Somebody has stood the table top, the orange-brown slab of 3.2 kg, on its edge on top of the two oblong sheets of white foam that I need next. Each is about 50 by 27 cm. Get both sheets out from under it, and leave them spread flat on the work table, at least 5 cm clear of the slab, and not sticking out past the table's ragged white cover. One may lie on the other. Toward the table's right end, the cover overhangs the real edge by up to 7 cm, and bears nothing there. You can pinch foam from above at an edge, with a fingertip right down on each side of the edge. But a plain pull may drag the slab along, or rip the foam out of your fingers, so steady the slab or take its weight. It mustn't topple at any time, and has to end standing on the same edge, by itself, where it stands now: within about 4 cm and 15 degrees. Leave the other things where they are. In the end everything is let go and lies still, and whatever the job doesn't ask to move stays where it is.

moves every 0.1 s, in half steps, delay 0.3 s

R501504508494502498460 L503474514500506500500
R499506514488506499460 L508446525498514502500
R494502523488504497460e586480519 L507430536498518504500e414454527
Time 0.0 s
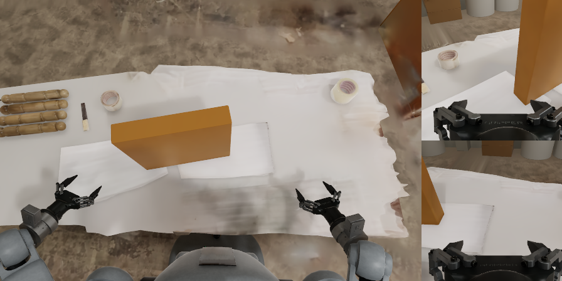C570 R585731292480559579597503523098e579690147 L386728298531558575592502461102e404699168

R493500517492502499473e593458509 L504454524500512502500e435454509
R493510509488500497484 L500462520498510502500
R495512512486504497493 L504450524496512502500
R491512513484502495500e647402555 L507432534498516504500e423438536
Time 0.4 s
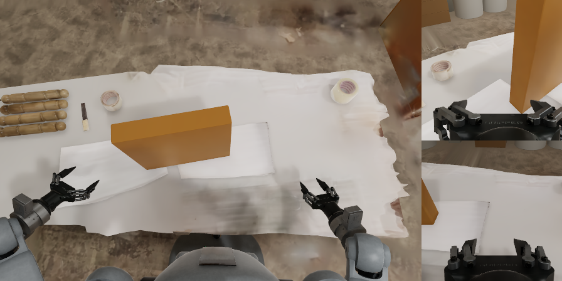C570 R585731295483564575598503519053e589686150 L388717304537559572588503452102e394694172

R491510507488500497500e600428546 L504456522500512502500e441440517
R492508507488498497500 L498462520498510502500
R495508512486502499500 L502450526496512502500
R497508518486504497500e585448582 L505432534498516504500e436428547
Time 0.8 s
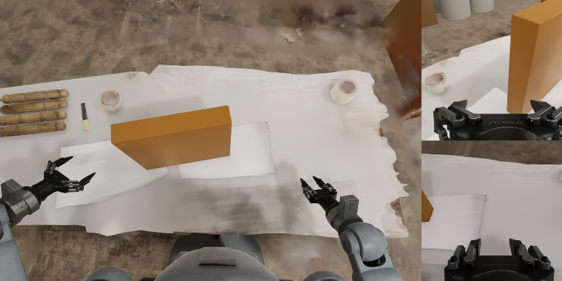C570 R585733298487571570599503515047e612672158 L390706309543560567583504444102e382684177

R499508512490502497500e563452563 L502454522500512502500e454432524
R499508512490502497500 L504462522498512502500
R501508516486504497500 L512452527496514502500
R498506522486504497500e553466586 L519434535498518504500
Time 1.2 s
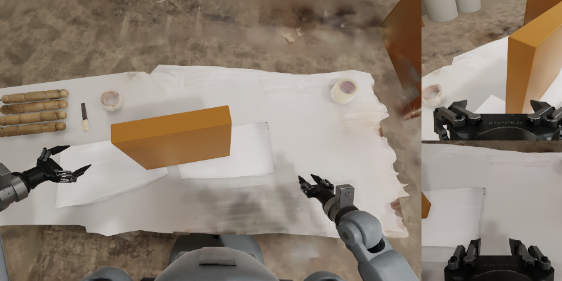C570 R584735300489577563599505512047e626664170 L391696314548562562577504436102e372673185

R501504516492502497500e541458567 L510456523500512502500e470440532
R501506514490502497500 L518462523500512500500e474438530
R501510514486504497500 L530464524496516502500
R500506524488504495500 L545450531498520504500
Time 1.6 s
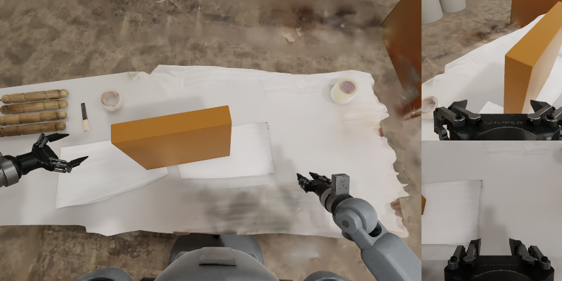C570 R584737303492583555600505507047e635657186 L395685320554563555569504428102e364662195

R501504516492504497500e524450572 L528468522498512502500
R501504516490502497500e518448573 L535478517498508500500
R501510514486504497500 L552478518498510500500e491464533
R504508524488506495500 L570476521500514502500e489460543
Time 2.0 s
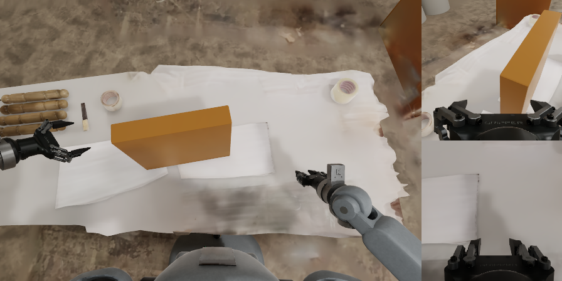C570 R583738306495588548600504504047e640648201 L402678324559565548561503421102e360653204

R503506516492504497500 L547486512500510502500
R501506516490502497500 L549494508498508502500
R499508516486506497500 L561498511498508502500
R502508524486506495500 L579498510498514502500
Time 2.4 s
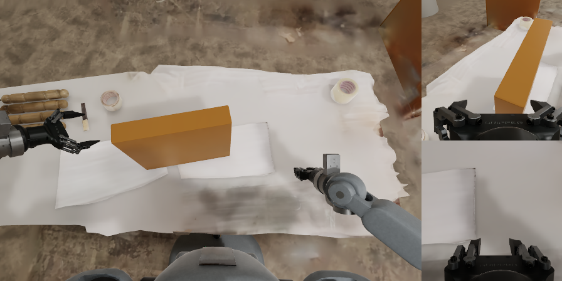C570 R583740308497591541600503501047e642639214 L412675328561566544555504417102e359648210

R503506518492502497500 L552502504498510500500
R503506518492502497500 L550504504498508502500
R497510514488506499500 L563506507498508502500
R498508524488506497500 L581506506498512502500
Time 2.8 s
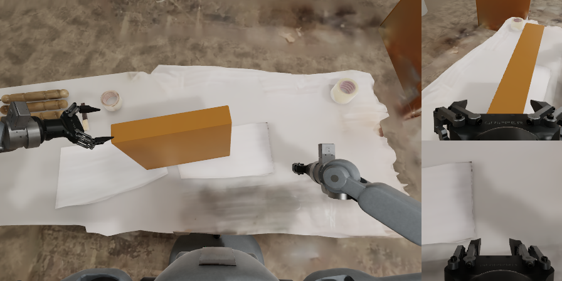C570 R582742311500595531600501497047e641631230 L425674330564567539550503413102e358644217

R501506516490504497500e480464556 L552506502498508500500
R498512526496500498500e476468556 L550506502498508500500
R493522537500496498500 L561506507498508502500
R491528543 L577506506498512502500
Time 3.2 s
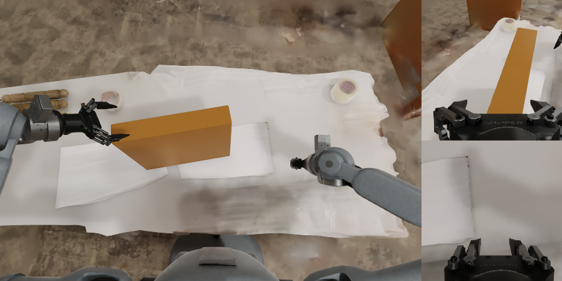C570 R581743313501597524600500493047e638627240 L436674331565567535545503411102e358641224

R492520527500496498500 L552504502500508502500
R488520527 L550506502498508502500
R485526533498496500500 L565504505498508500500
R481530540498494500500 L575506508498512502500
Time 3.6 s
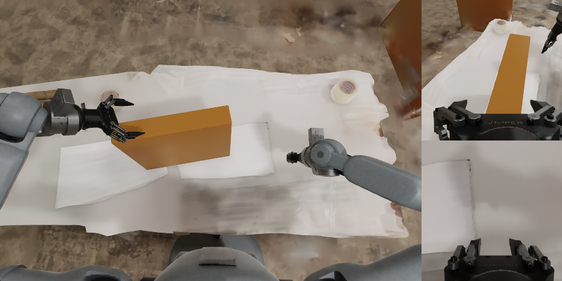C570 R580748320502597524600499496047e633623251 L448674333566568531540503408102e359638232

R490520529 L548506504498508502500
R488520527e473494540 L549504506498506500500
R483524533500496500500e468496549 L559504509498506500500
R483530535 L575506508498512502500
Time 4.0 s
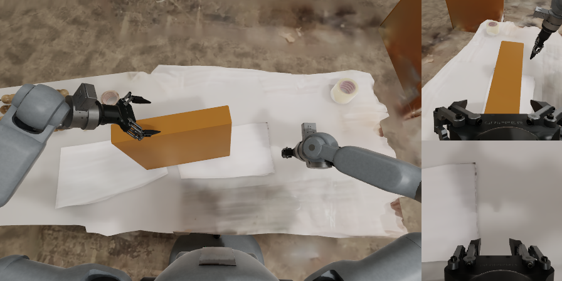C570 R576753326501597523600500499047e628623260 L460675334568569526534503406102e361634241

R492524523 L549502506500508502500e519466539
R486522527500496500500 L547500508500506500500e521462536
R481526534 L557504512498508502500
R481528538500496500500 L569506509498510502500
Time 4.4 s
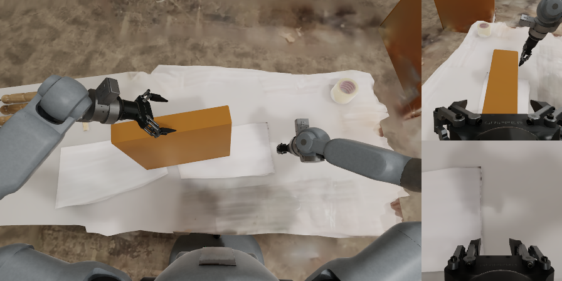C570 R573757331500597523600499501047e623624268 L473675335569570521528502404102e365629251

R486520527 L547502510
R490516523500496498500 L537500509500504500500e524466528
R487516519e474502528 L537500507500506500500e528458528
R487516519e474500526 L535502507500506502500
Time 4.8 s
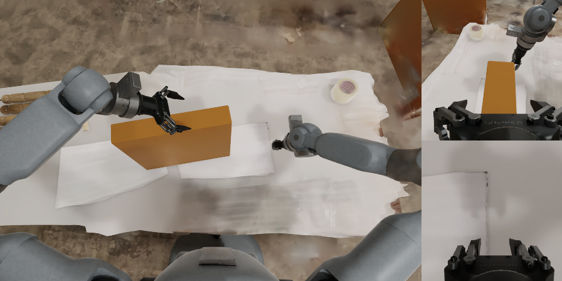C570 R570763338500597522600500503047e618626274 L485676337569570517523501403102e371622260

R493514517 L525504506
R497512512500498500500 L521502506500502502500
R497508510 L518502505e519466513
R497506508 L516498503500502500500e521460508
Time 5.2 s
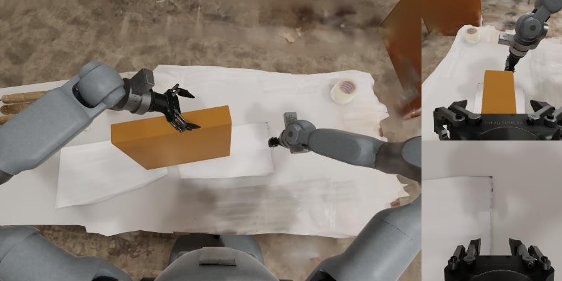C570 R568765341499597522600499505047e614627278 L491676338569571515520501402102e375616264

R494506506 L508502503
R494506506 L508502505
R494504506 L510500503500502500500
R494504506e485494511 L510500503e519470507
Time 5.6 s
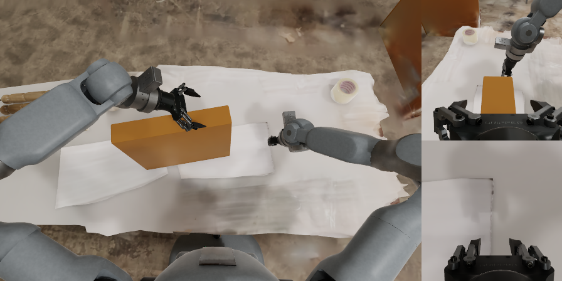C570 R567767342499597522600499505047e613628280 L494676338569571514519501402102e378612266

R494502504e485492511 L508502503e518466505
R500500504 L502502504
R502498504
hold
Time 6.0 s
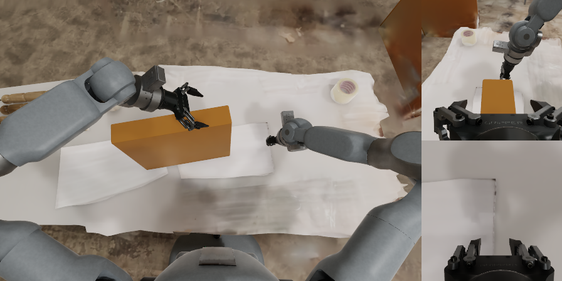C570 R566768343499598522600500506047e611628281 L496676339570571513517501402102e380610267

hold
R498524502500498500500 L514526503
R498548500500496500500 L528552504500502500500
R502544494 L524546496
R503534492 L520540496e520492519
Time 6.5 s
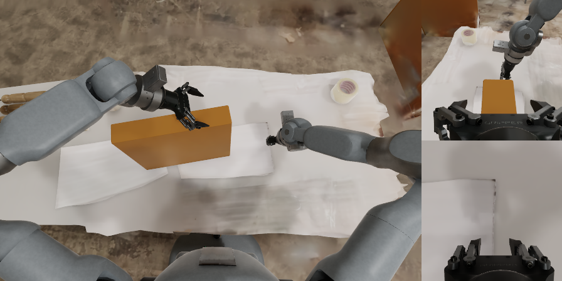C570 R566768344499597523600500506047e610629282 L497677340570570514518502402102e381608268

R500528498 L522536500e522490518
R498528496498498500500 L518542497
R500518498 L512524497
R502514498 L510520497
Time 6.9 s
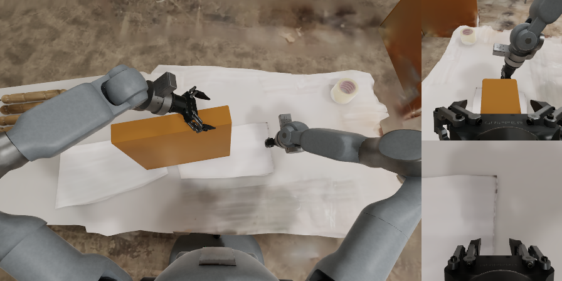C570 R566776343499597522600500507047e609633284 L502686340570571513517502401102e385608272

R502516496 L512518499
R500518496 L512520497
R500512498 L506512500
R500506498e489496507 L506510500e510490505
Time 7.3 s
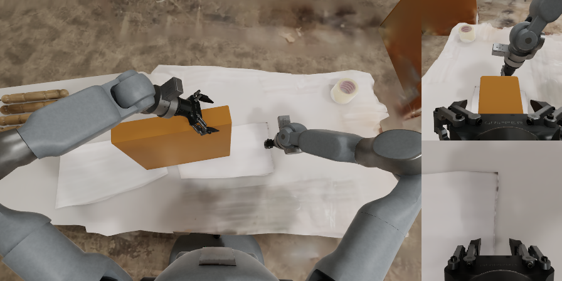C570 R566779343498598522600500508047e608635285 L504691340569571513517501401102e387608275

R500504500e489492509 L506510500e513490507
L504510500
R502502502 L504510502
L506512500
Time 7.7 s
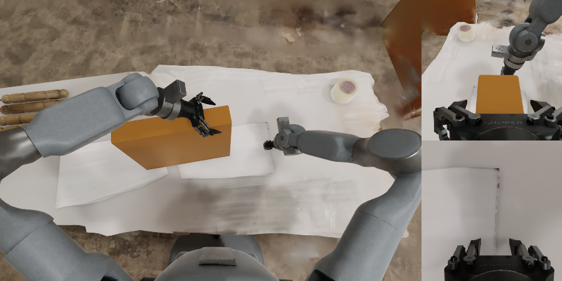C570 R566781343498598521600500508047e606636286 L506693340570571513517501401102e388608276

L506512500
L504506500
hold
hold
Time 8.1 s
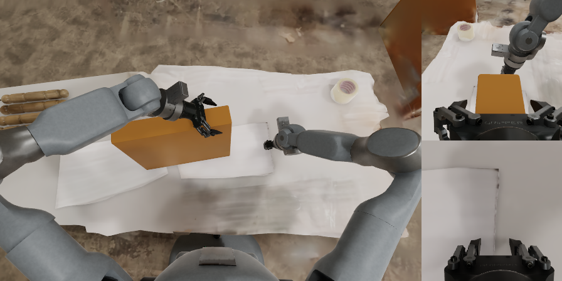C570 R566781343499598522600500508047e606635286 L507695340569571513517501401102e389608277

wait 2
R500504498500500500460 L500500500500502500460
R500504498500500500460 L500500500500502500460
R500504498500500500465 L500500500500500500460
R502506498500500498484 L500502498498500500460
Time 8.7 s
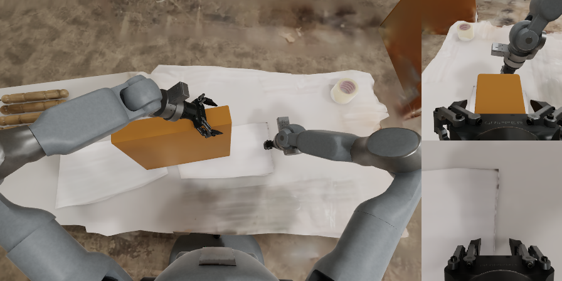C570 R566781343498598522600500508026e606635286 L507695340570571512516501401082e390608278

R502504500500500498491 L500500500500500500460
R502504500500500500492 L500500500500500500460
R502502500500500500492 L496496498500500500460
L494492498
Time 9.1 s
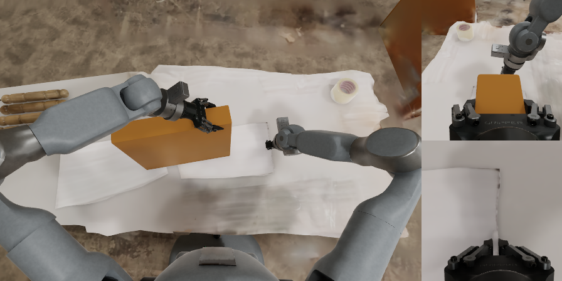C570 R566781343499598522600500508009e605635287 L507695340570571512516501401068e390608277

L492488499
Re491492507 L492486499
Re489490507 L494488500
R504502498 L494486500
R502502498 L492482503
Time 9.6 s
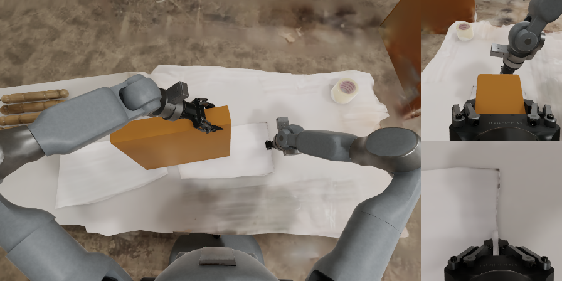C570 R566781343498598522600500508009e605635287 L506694339569571512516501401068e389608277

L494482502
L496482502
R502500496 L498484504
R502500496 L498486504e502490496
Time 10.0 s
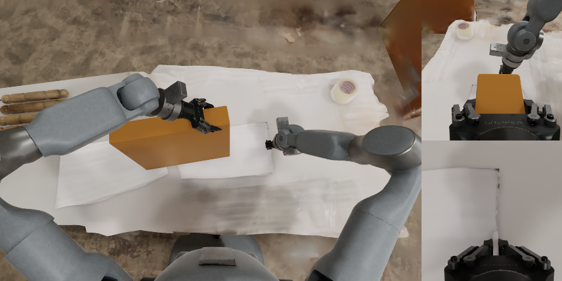C570 R566781344498597522600500508009e604635288 L505694339569572512516501401068e389607276

R502502498 L500486504
R502502498 L500488504
R502500496 L502488504
R502500496 L502488504
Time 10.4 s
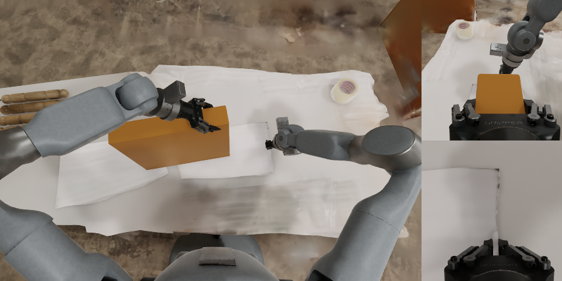C570 R566781344498597522600500508009e604635288 L505693339569572512516501401068e389607276

R502502498 L502488504
R502502498 L502490502
R502502496 L502492502
R502502496 L504492502
R502502496 L504494502
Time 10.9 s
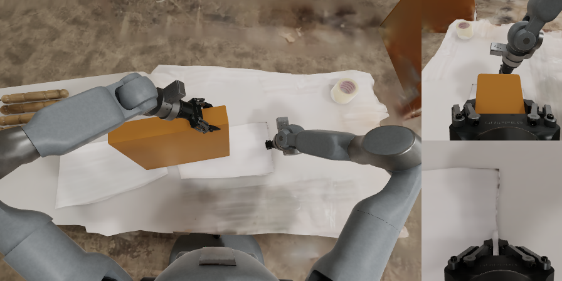C570 R566781344498597522600500508009e604634287 L504693339569572512517500401068e389606276

R502502496 L504494502
R502502496 L504494502
R502502496 L504496502
R502502496 L504496500
R502502496 L504496500
R502502496 L504496500
R502502496 L502496500
R502502496
R502502496
R502502496
R522490496
R540480495
R500500500
R500500500 L500500500
R498498496
R514496497
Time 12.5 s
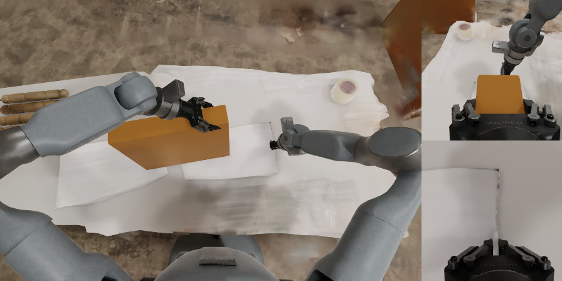C570 R571781343500598522600498507009e606633286 L504692339569571512517501401068e389606275

R498496502
R496496502
R496496502
R522486500
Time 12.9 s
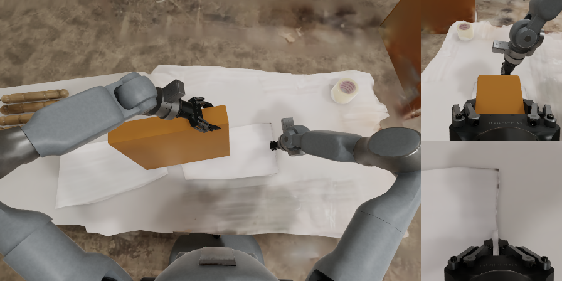C570 R570781342499598522600499508009e606633286 L504692339569571512517501401068e389606275

R548478500
R572482500
R576490500
R568494501
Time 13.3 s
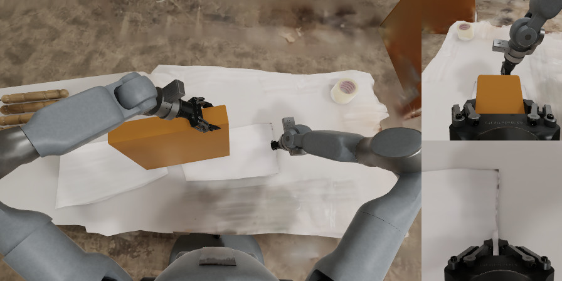C570 R575779342499598522600500509009e608632284 L504692339569571512517501401068e389606275

R570496502
R572498502
R576498502
R574496502
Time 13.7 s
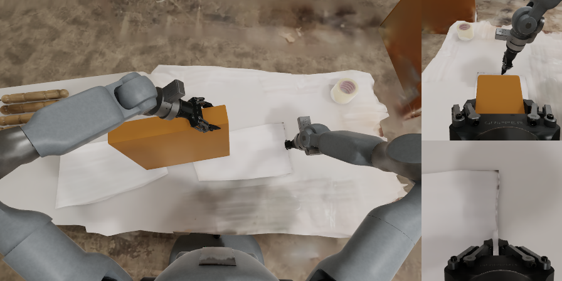C570 R587778342498598522600500509009e614630279 L504692339569571512517501401068e389606275

R574496502
R574498502
R576498500
R578498500
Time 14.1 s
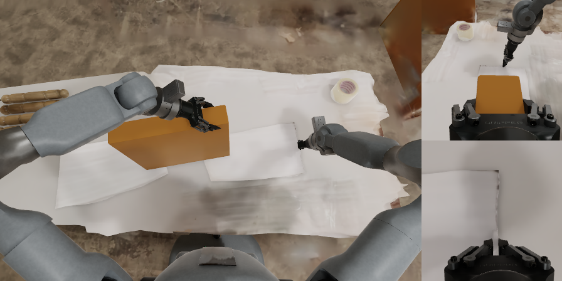C570 R602778342498598522600500509009e618630275 L505692339569571512516501401068e389606275

R576498500
R576498502
R576500498
R576500498
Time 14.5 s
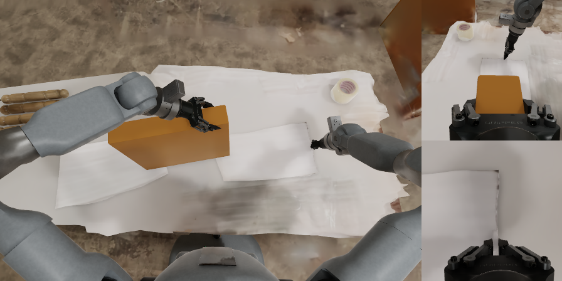C570 R616777342498598522600500509009e621631272 L505692339569571512516501401068e389606275

R576500498
R576502498e498510504
R572502498e496512506
R546502500
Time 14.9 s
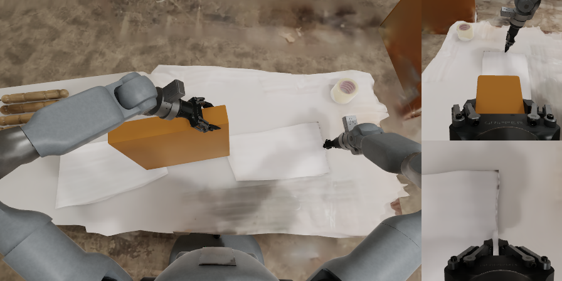C570 R632777341498598522600500509009e622633271 L504692339569571512516501401068e389606275

R536502503 L504506500
R532504501 L506512502
R532504501 L506512502
R526504500 L504512502
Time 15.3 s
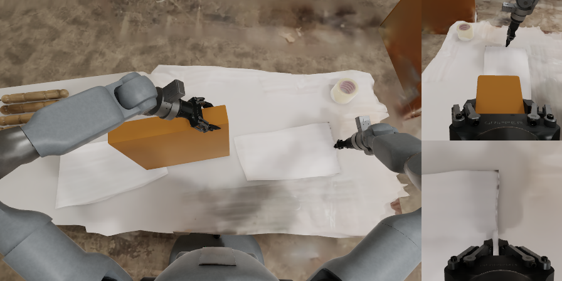C570 R641778341498598522600500508009e622635271 L505693339569571512516501401068e389606276

R522504500 L502510504
R522504500e491506511 L500510504
R518502501e491504511 L498510504
R516502499 L498510504
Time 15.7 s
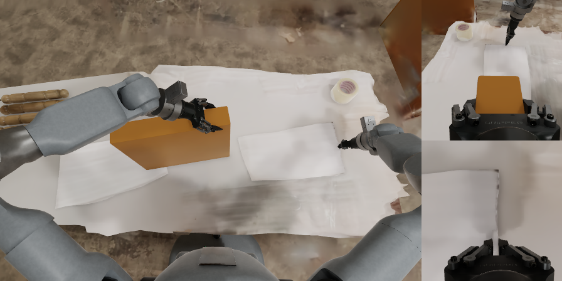C570 R645779341498598522600500508009e622637272 L506694339570571512516501401068e390607277

R512502501 L498510504
R508502501 L500512504
L500514504
L498514504
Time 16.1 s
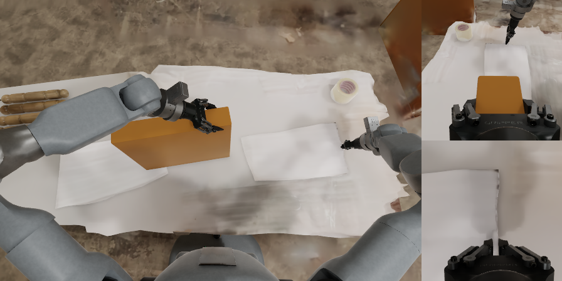C570 R648779341499598522600499508009e621638273 L507695339570571512516501401068e390607277

L496512504
Re493496509 L496512504
Re493496509 L496512502
L494512502
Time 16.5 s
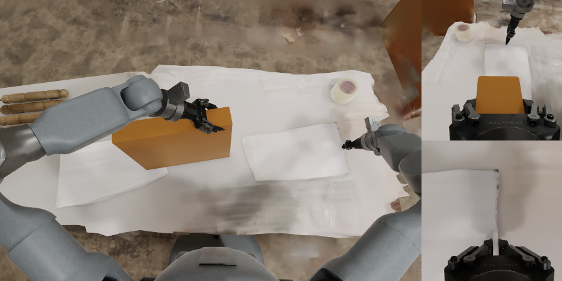C570 R649779341499598522600500508009e621638273 L508695340570570512516501401068e391607278

L494512502
L494512502
L494510500
L494510500
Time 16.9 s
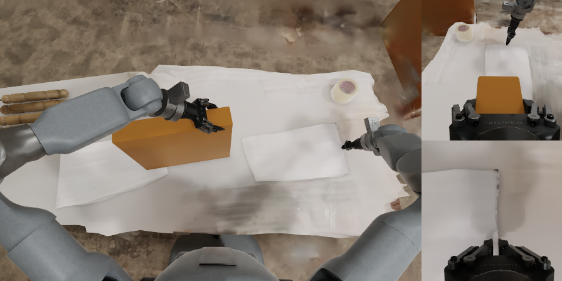C570 R649779341499598521600499508009e620638274 L508695340570570512516501401068e391607278

L494510500
L494510500
L494510500
L494510500
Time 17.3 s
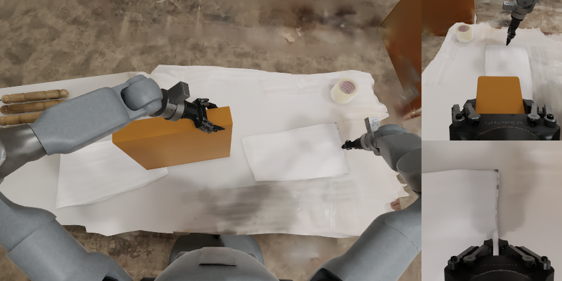C570 R649779341499598522600499508009e620638274 L508695340570570512516501401068e391607278

L494510500
L496508500
L496508500
L496508500
R500500500500500500540 L496508500500500502535
R500500500500500500540 L494508498500500502535
R500500500500500500540 L494510496498500502531
R500500500500500500540 L495510492496500502512
R500500500500500500540 L498506494
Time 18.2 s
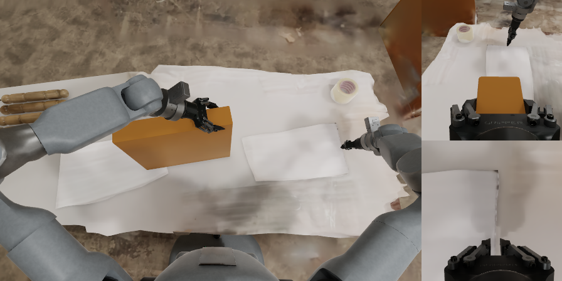C570 R649779341499598522600499508035e620638274 L508695341570570513516502401090e391607278

R500500500500500500540 L500502496
R500500500500500500527 L500502496
R500500500500500500514
hold
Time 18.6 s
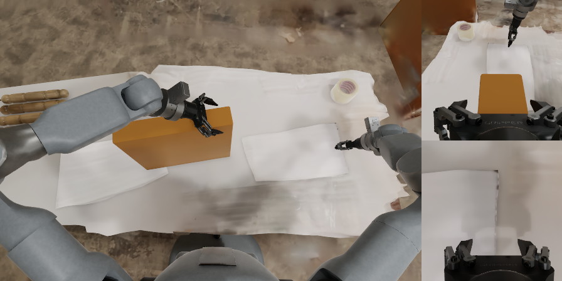C570 R649779341499598522600499508087e620638274 L507695341570571513517501401102e391607278

hold
hold
hold
hold
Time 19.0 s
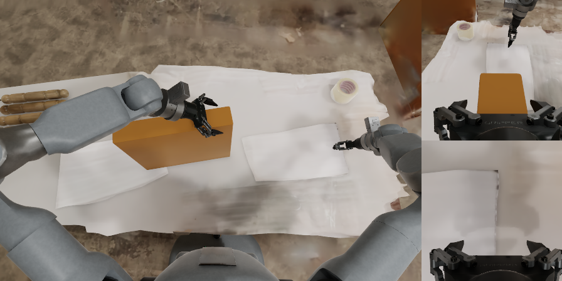C570 R648778341499598522600499508101e621634273 L507695340569571512516500401102e389606275

hold
R492466501 L476470496
R484432501 L453442492
R466414503502496502500 L440424497
R452416498502490504500 L439428493
R444430496500486506500 L441444493500498500500
R444442498502486506500 L445460494500496500500
R446448498502486506500 L447472494500494500500
